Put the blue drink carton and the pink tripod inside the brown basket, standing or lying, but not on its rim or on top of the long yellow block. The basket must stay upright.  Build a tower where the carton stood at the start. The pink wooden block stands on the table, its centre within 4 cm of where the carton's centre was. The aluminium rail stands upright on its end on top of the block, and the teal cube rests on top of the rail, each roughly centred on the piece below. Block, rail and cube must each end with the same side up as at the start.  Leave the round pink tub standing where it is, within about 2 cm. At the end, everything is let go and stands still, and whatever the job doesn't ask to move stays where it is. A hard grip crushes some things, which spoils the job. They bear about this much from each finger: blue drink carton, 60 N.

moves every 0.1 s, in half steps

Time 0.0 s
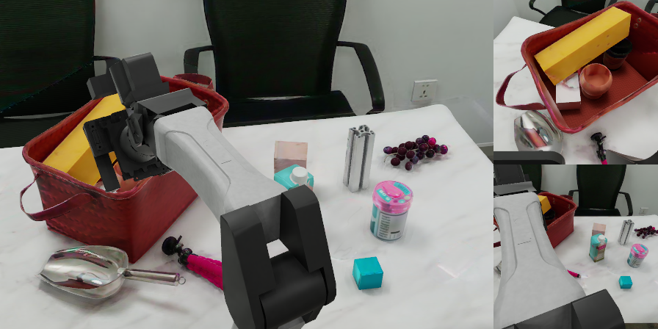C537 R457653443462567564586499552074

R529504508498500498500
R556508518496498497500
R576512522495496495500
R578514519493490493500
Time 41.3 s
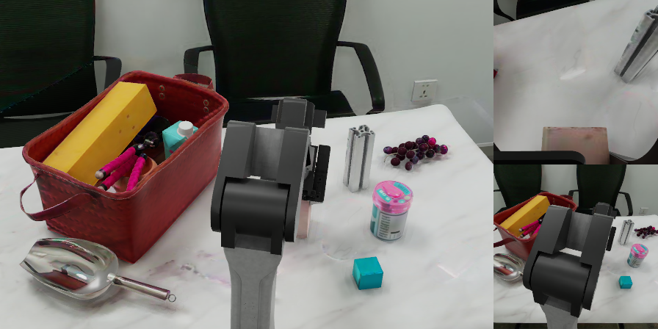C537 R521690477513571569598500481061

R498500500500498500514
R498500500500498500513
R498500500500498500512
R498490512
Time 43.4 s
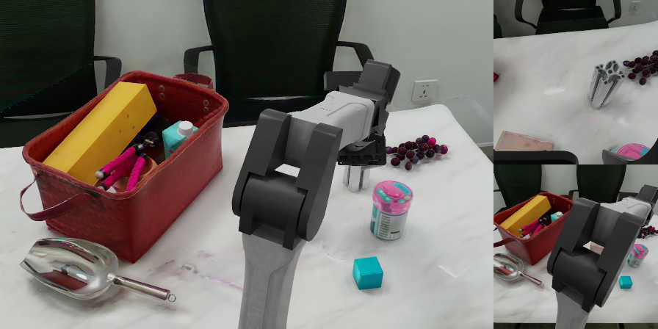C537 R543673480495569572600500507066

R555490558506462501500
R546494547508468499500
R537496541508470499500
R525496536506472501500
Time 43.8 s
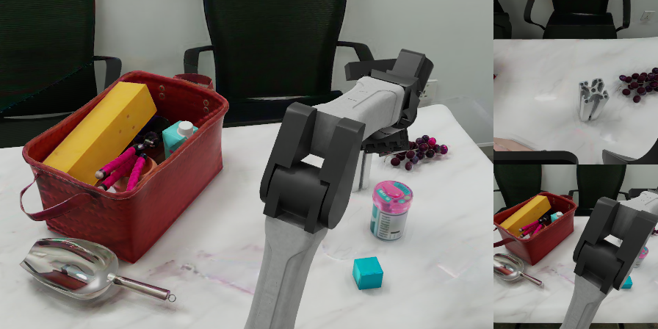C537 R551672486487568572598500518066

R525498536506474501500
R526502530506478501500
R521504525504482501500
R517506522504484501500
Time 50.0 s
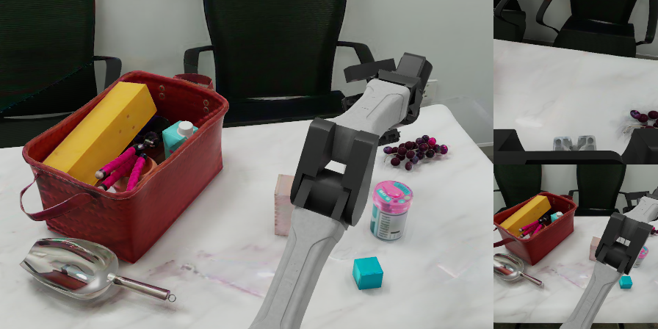C537 R554684508473565571593500536037

R478360467515512494490
R467338445517522492490
R477344465521518491490
R466346453519522492490
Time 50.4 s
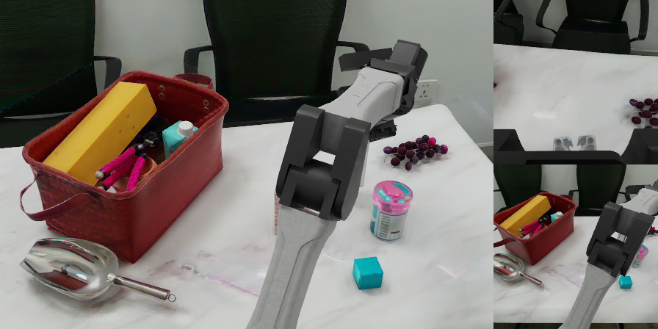C537 R549672499478566572596499529037

R462372451517524496490
R456394436508528499490
R460398438510530497490
R462400438513530496490
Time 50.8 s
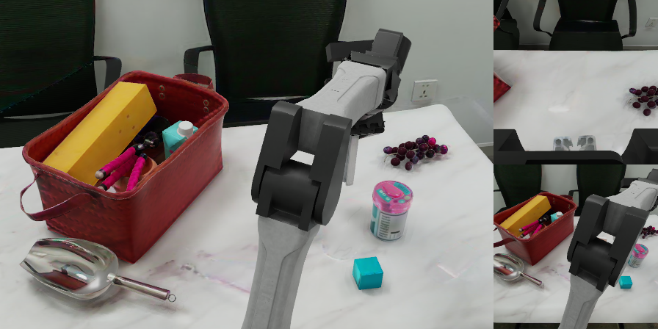C537 R543665490485567573598500520037

R462404434513532496490
R462410434512532498490
R462420434512534498490
R462430434512534498490
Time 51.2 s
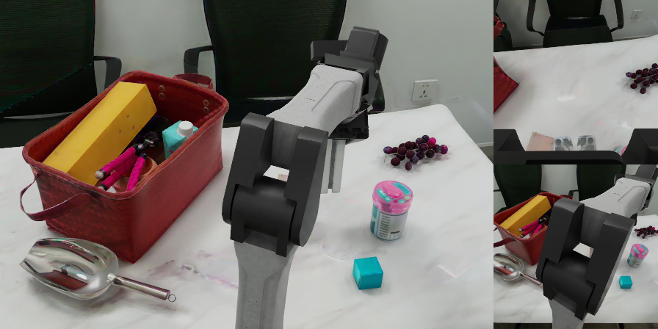C537 R535659476496568573600500505037

R466436437512532498490
R480440457512526498490
R486444466512524498490
R486450468512522498490
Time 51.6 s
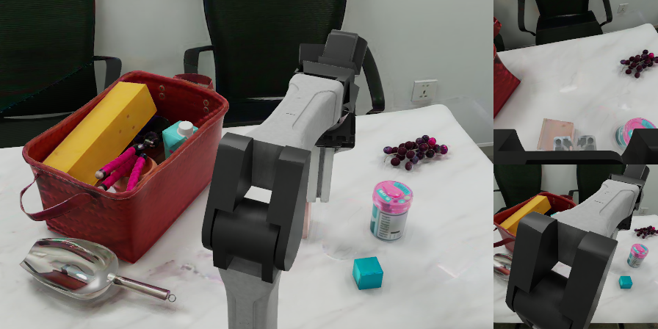C537 R530657468504569572600500494037

R482454467512520498490
R486452472512518498490
R489450478515516496490
R492452483513514496490
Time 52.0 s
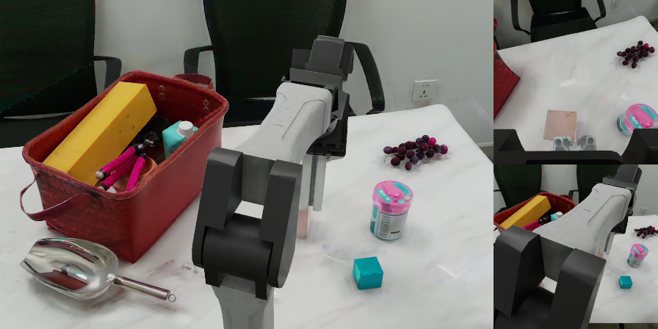C537 R527657464508569572599500489037

R492454485512512498490
R494454485512512498490
R492454483512512498490
R492454485512510498490
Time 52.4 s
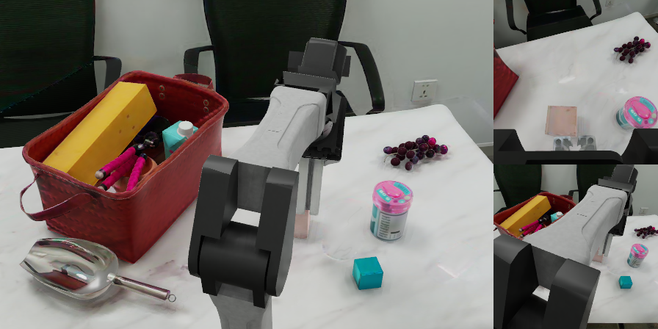C537 R526657461511570571599500485037

R495454491514508498490
R499454496514506498490
R498456498512506498490
R500456500513506496490
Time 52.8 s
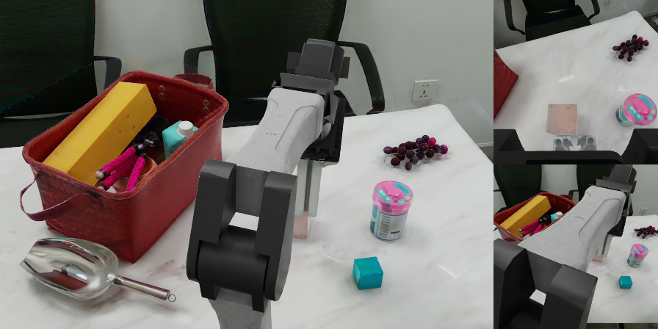C537 R526657460512570571599500483037

R500454500515504496490
R500454500515504496490
R500458500512504498490
R499470504510502497490
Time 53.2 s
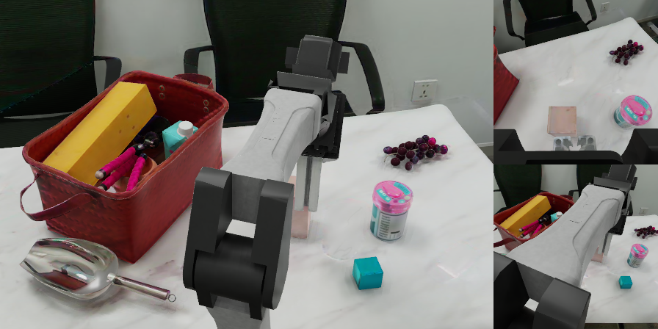C537 R525653459514567573598499482037

R501482506506500499490
R501486508
R501486506
R501488506
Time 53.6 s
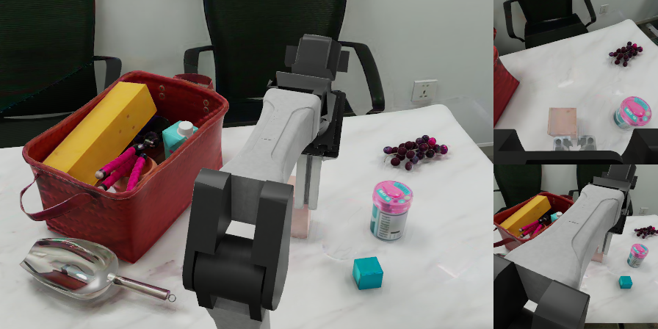C537 R525653459514566574598499481037

R501488504
R501492504
R500494502
R500496502
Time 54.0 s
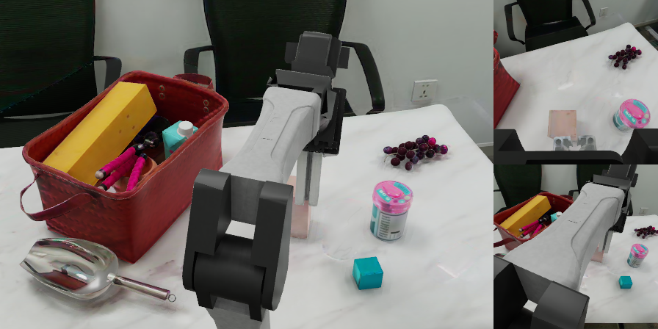C537 R526651460515565574598499481037

hold
hold
hold
R492506529
R486512557
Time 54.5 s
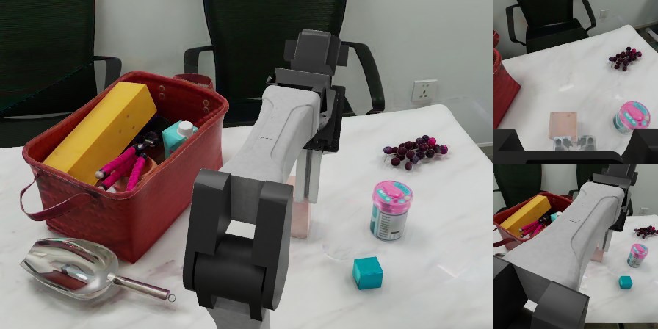C537 R525650462514563576598499482037

R483516564
R488534561492502503490
R491536551492504503490
R493530552494504501490
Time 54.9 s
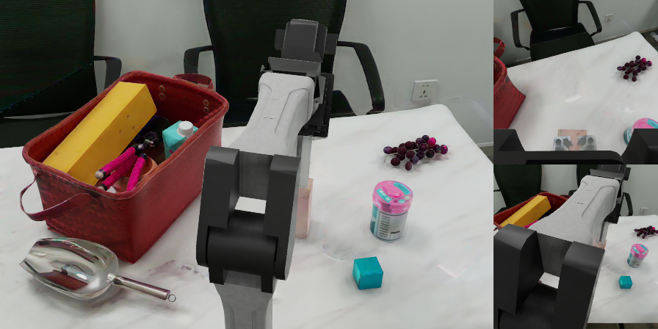C537 R522651472513563576599500484037

R494526544494504501490
R497524534494504499490
R501530520494504499490
R503536510494504499490
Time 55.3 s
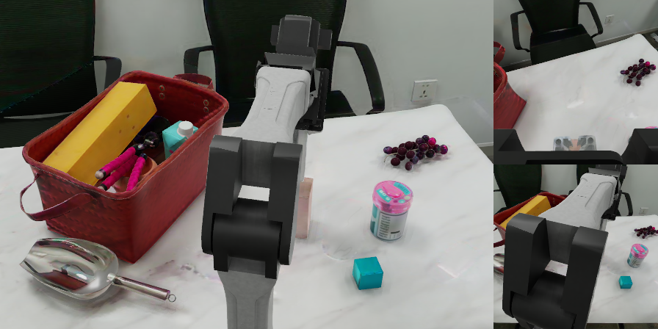C537 R521651477514563577599500483037

R503542506494502501490
R502552502492502501490
R501562496488502502490
R499574492486502502490
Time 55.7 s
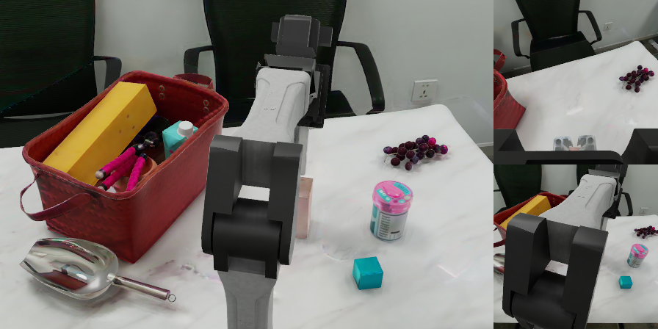C537 R521651479514560579598499483037

R497570490484502502490
R498562488484502502490
R499556490486502502490
R499556490486502502490
R499556490486502502490
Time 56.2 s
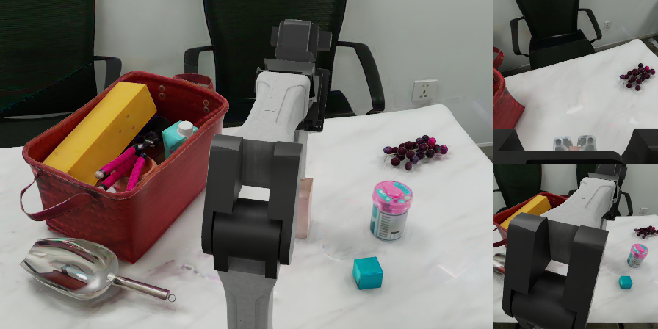C537 R521653478514560578598499482037

R499554490486502502490
R499546492488500502490
R499532496492500501490
R498518498
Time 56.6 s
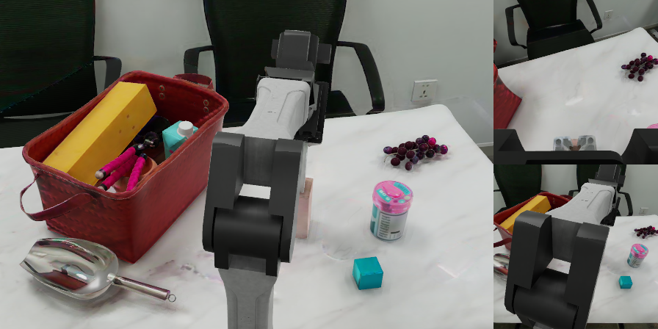C537 R521659477514565575598499482037

R498506498
hold
hold
R500502500500500500529
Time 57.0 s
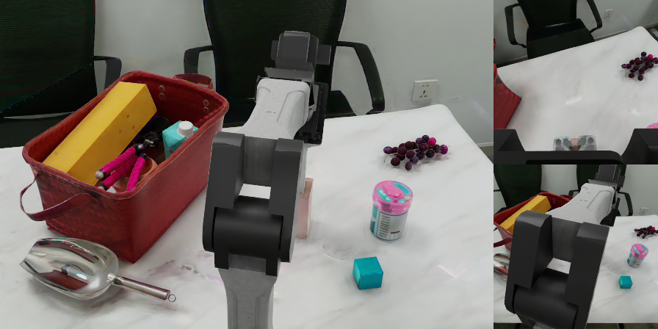C537 R521659477514565575598499482037

R500502500500500500529
R500502500498500500524
R500504498
R500504498
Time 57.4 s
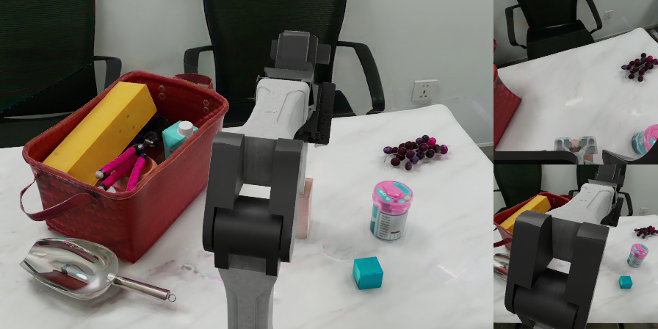C537 R521659477514564575598499482066

R500504498
hold
R495482475
R492460453
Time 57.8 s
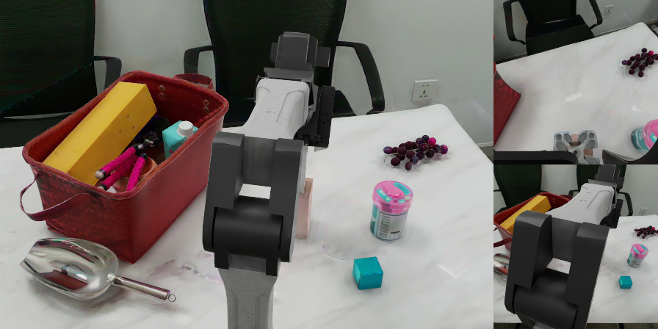C537 R521661475514568572598499482066

R493436434
R496406427514500498500
R516430429516496498500
R531474434510490497500
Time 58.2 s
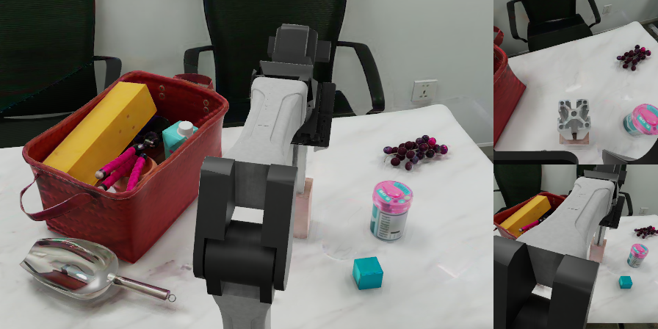C537 R521652464515567573598499481066

R540514441502488498500
R539536449500482500500
R537536452502478498500
R535530452506476499500
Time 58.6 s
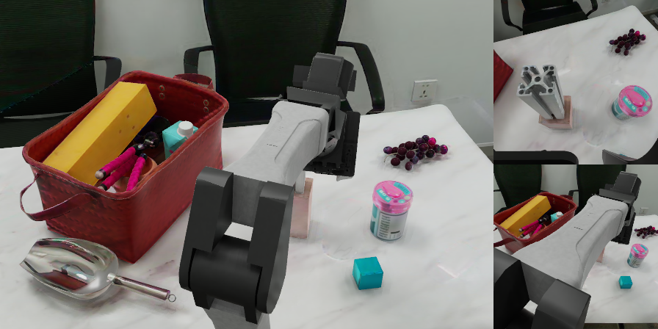C537 R529661455512570570599499484066

R534528454506474497500
R534530454506472497500
R534530456506472497500
R534530456509472495500
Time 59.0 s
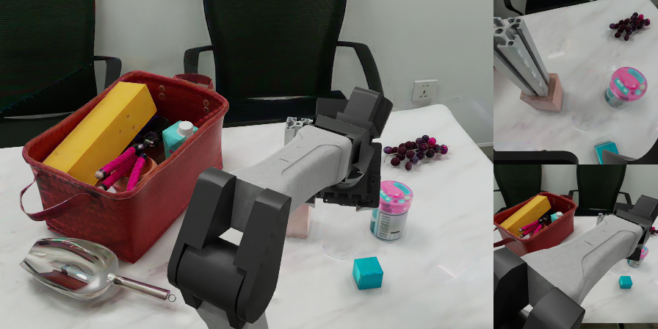C537 R537670446505572569600501491066

R536530458509472495500
R536530460509472495500
R538532461509472493500
R538540461507472495500
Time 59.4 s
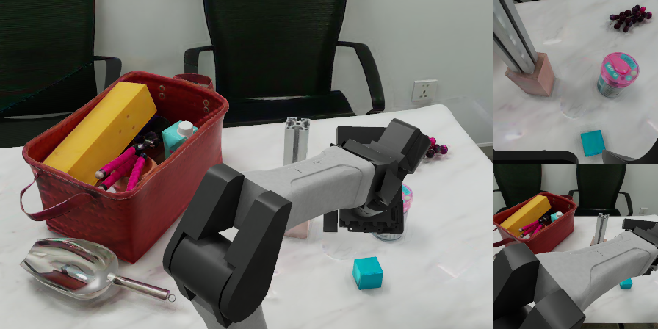C537 R544676438501572570600500499066

R535546462503474496500
R521532477504478499500
R517526480504480499500
R517520482506482499500
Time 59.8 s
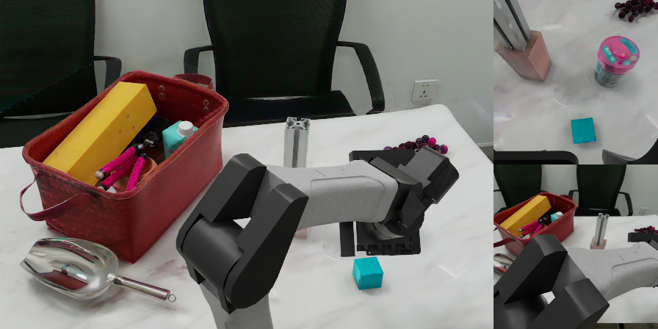C537 R549683434495572569600500507066

R519522480504486499500
R516518484504486497500
R510516487504488499500
R508514487504490499500
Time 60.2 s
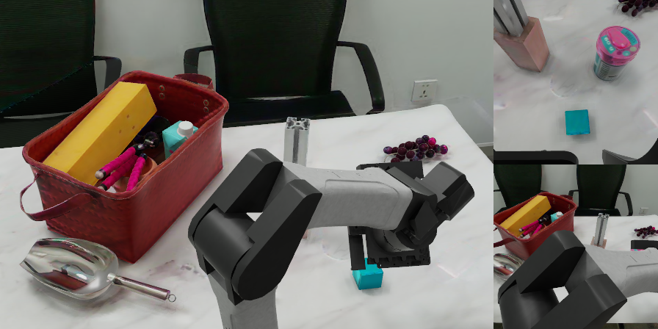C537 R552686431493573568599499512066

R508512489504492501500
R508510487504492501500
R508510489504494501500
R509508491506494499500
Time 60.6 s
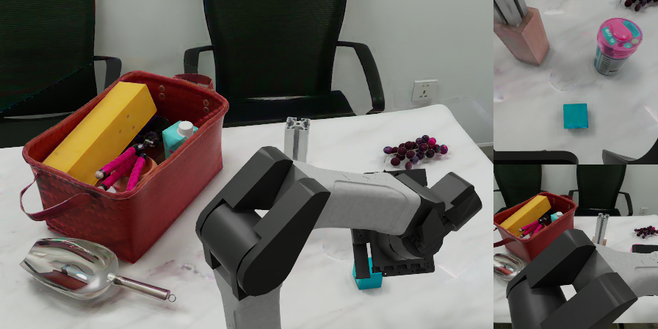C537 R553688429491573568599500514066

R507504495506496499500
R503502496506496501500
hold
hold
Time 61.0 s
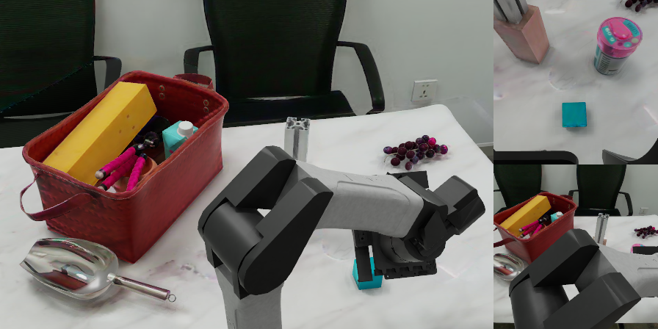C537 R553688429490573568599499515066

hold
hold
hold
hold
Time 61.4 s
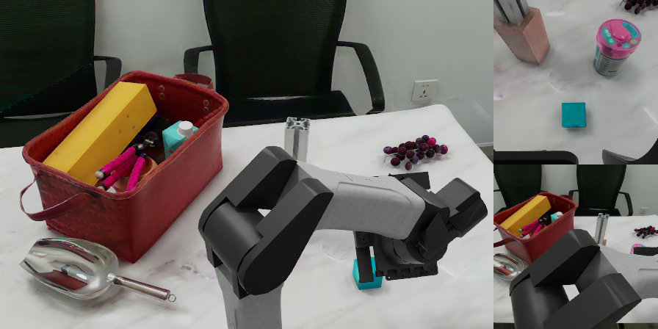C537 R554688429490571569599499516066

hold
hold
hold
R499520522498498500500
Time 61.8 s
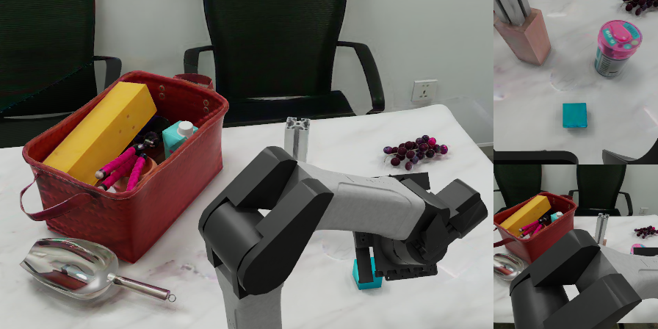C537 R554688429489571570599499516066

R496538542
R491548551498496502500
R484544544495498505500
R490528527494502503500
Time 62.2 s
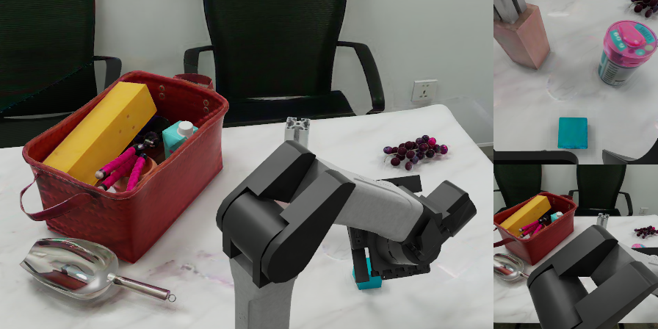C537 R553695436486570570598499520066

R495524520494504501500
R495522520496504499500
R493524519
R492524515494504499500
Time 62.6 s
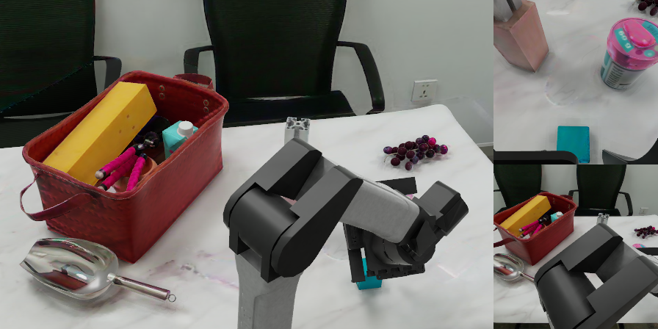C537 R552699439486570570598500520066

R494520513494504499500
R496518514496504499500
R496516514496504499500
R496516514496504499500
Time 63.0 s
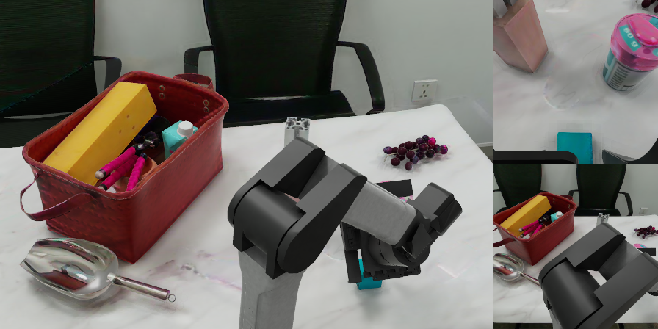C537 R551701441486570570598500520066

R496514512496504499500
R497510508496504499500
R499506504494504499500
R499504504
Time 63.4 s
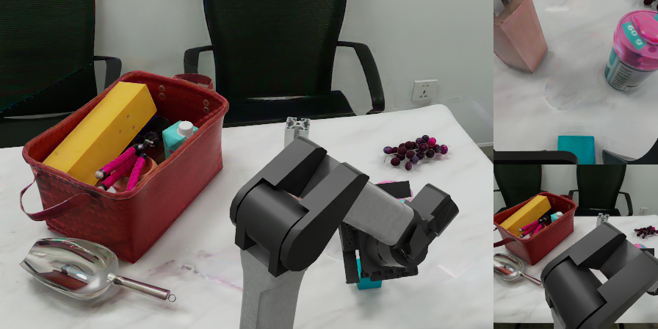C537 R551702442486570570598501519066

R501502504
R501502504
R503500504
R503500504
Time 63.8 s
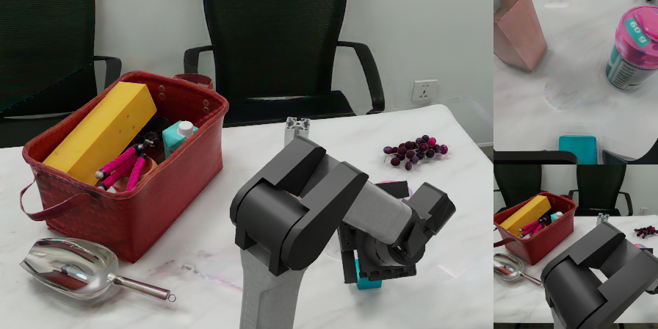C537 R550703442487572568598501518066

R505496505
R503496504
R503494504
R503494504
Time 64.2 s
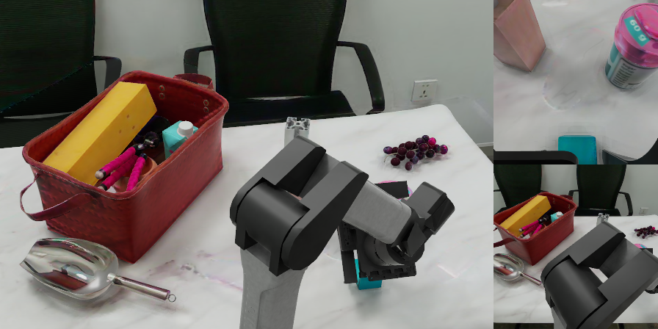C537 R550703442487572568598501518066

R503494504
R503494504
R503496504502498498460
R503494504502498498460
R503494504502498498469
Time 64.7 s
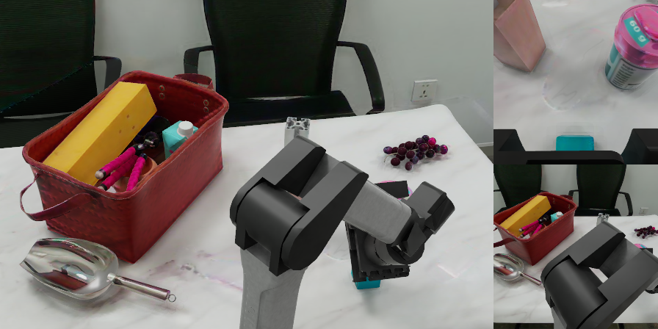C537 R551703442487572568598501518037

R504496503502500498484
R502496502502500498484
R502496502502500498484
R500458500
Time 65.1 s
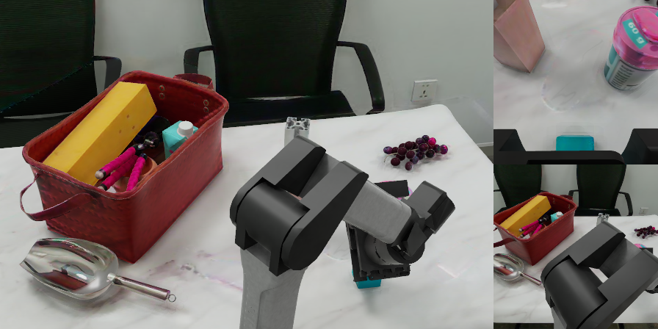C537 R551703442487572568598501518037

R498420502
R497380510504502497490
R497352520509504491490
R486344526510510489490
